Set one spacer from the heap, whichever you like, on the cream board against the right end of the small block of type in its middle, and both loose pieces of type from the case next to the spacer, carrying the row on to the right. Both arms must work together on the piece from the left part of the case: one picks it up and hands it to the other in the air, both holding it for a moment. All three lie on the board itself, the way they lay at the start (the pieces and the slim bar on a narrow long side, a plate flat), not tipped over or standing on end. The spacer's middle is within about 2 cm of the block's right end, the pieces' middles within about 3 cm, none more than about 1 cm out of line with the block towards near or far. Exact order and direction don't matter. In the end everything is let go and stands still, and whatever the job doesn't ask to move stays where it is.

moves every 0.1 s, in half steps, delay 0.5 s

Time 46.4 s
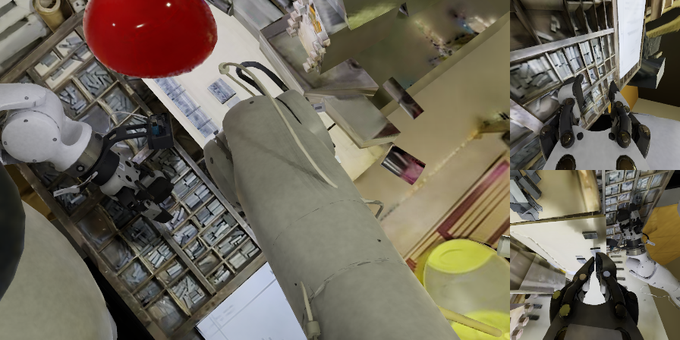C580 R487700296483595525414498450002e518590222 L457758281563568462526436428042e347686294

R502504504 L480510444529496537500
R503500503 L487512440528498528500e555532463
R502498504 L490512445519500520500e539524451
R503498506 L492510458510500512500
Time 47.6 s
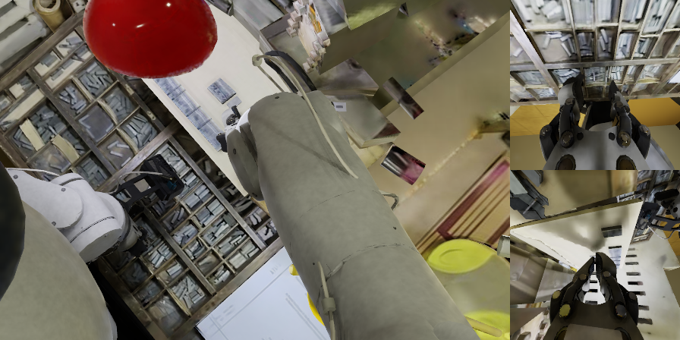C580 R490704302483593532410498457002e519593224 L447763271514599503561494421042e361694286

L490506502
L490506502
L490506502
L490506502
L490506502
L493506502
L496504502
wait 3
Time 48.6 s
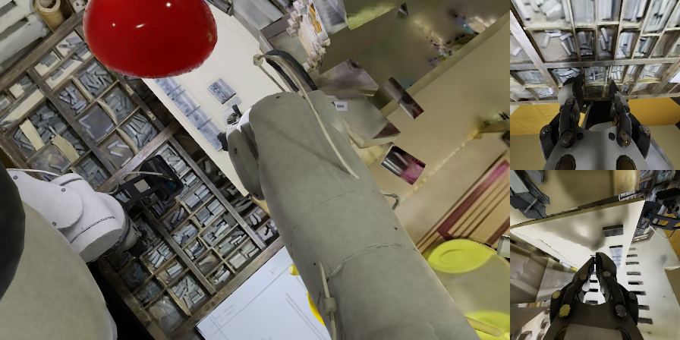C580 R490704303483593532410498457002e519593224 L447763271514599503562494421042e361694286

R497504503
R496508507
R493512507
R493510505
R493508502
R496508502
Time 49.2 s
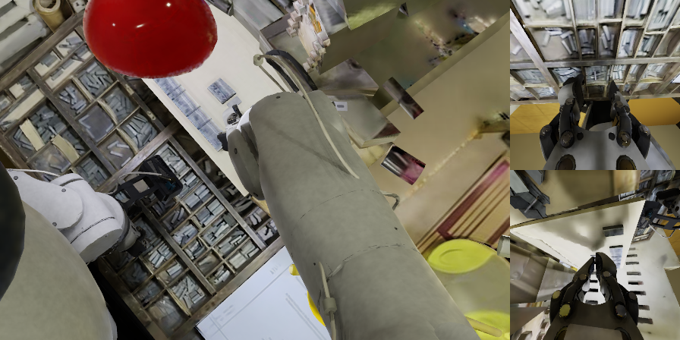C580 R490704303483593532410498457002e519594224 L446764271513599504562495421042e361694286

R497506500
R499506499
R499506499
R499506499
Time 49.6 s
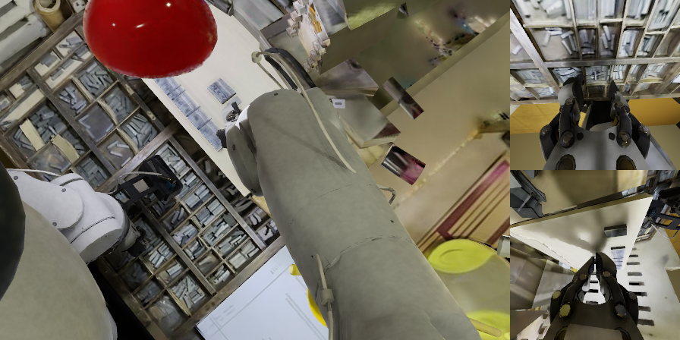C580 R490705304483593532410498457002e519595225 L446764271513599504562495421042e361694286

R497506500
R499506499
R497504497
R497502497
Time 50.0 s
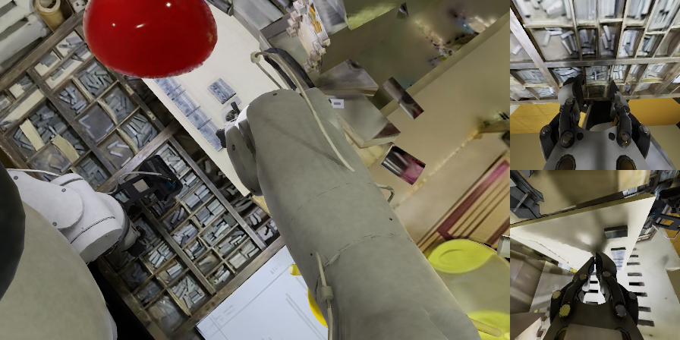C580 R490706304483593532410498457002e519595226 L446764271513599504562495421042e361694286

R497502497
R497502497
R497502497
hold
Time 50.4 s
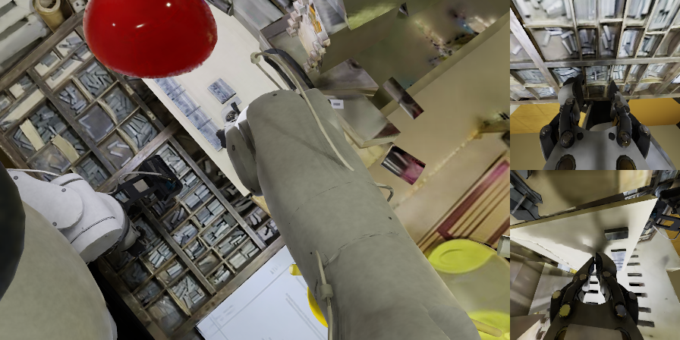C580 R490707304483593532410498457002e519596226 L446764271513599504562495421042e361694286

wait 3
R500502500500500500514 L500504500500500500495
R500502500500500500507 L500506500501498501495
L499512499502496504491e504502457
L500516497500496506491e509504443
L497518492499494507491
L498516496500494506491
Re499498501 L500508497500496503491e508502483
L503502500500498503491e505500486
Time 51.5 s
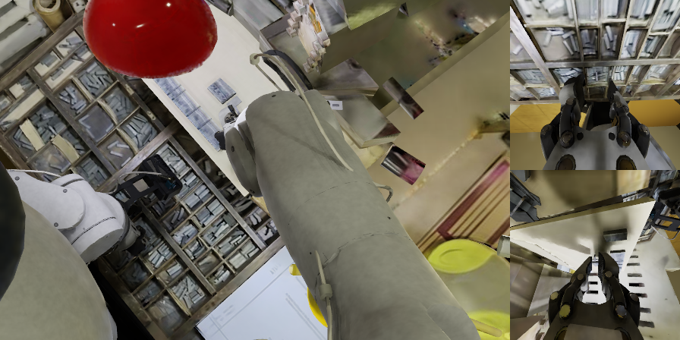C580 R490707304483593532410498457009e519596226 L446765272512599505562496422037e361694285

L501502496499500501491
L503502497500500500491
L501500499500500500493
L501500499
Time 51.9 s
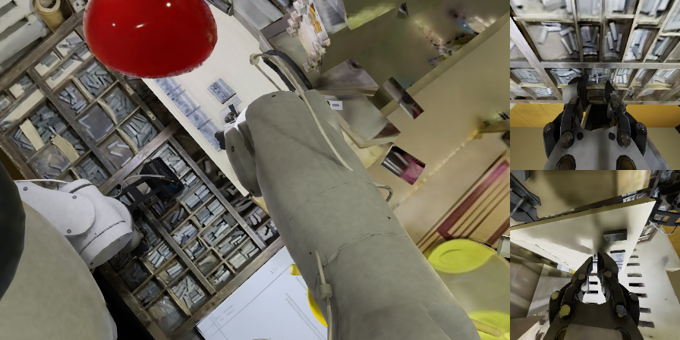C580 R490707304483593532410498457008e519596227 L446768272508600506565500424023e363695277

hold
hold
hold
L503504500
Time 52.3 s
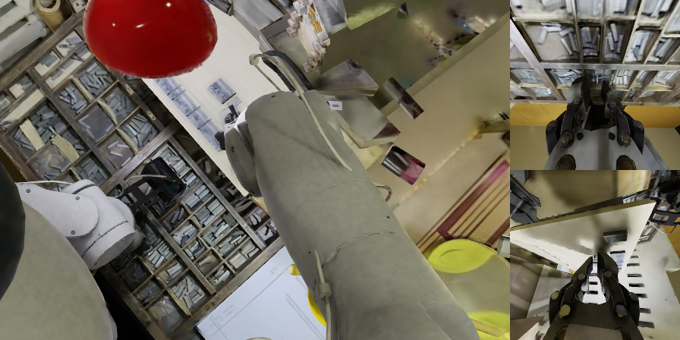C580 R490707304483593532410498457008e519596227 L446769272507600506565500424012e364695276

Re499498501 L501506499e502502510
L500510500
L501508501
Re500500500 L500506500e502502513
L501508499
Re500500500 L500506500e501502517
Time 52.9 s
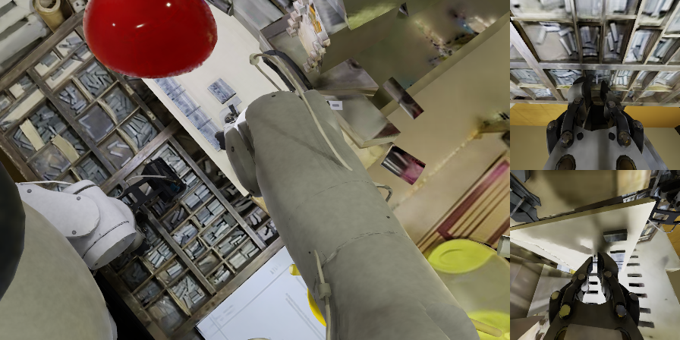C580 R490707304483593532410498457008e519595227 L446769271507600506565500424011e364695276

L499508499
L501508501
L500508500
L501504499
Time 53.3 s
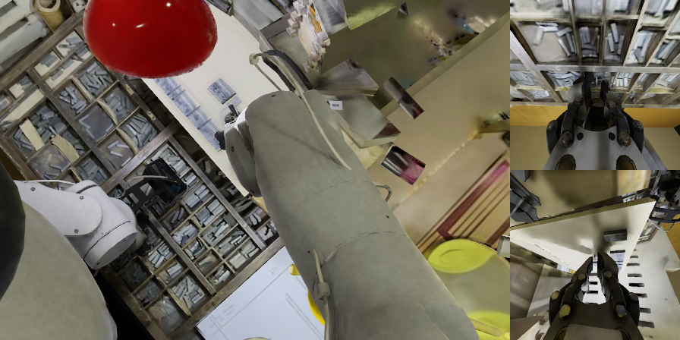C580 R490707304483593532410498457008e519595227 L446771272507600506565500424011e364695278

L500504500
Re500500500 Le501500511
L500504500
L501504501
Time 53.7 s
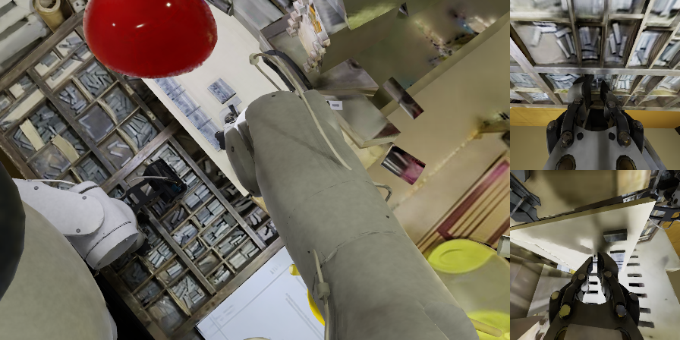C580 R490707304483593532410498457008e519595227 L446772272506600506565500424011e365696280

L500506497
L501504499
Re500500500 Le502500510
L501502501
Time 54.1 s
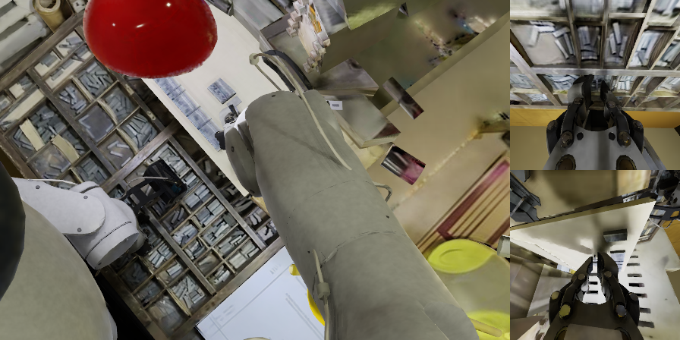C580 R490707304483593532410498457008e519595227 L446773272507600505565500424011e365696280

hold
L501504501
L501504501
L500500500
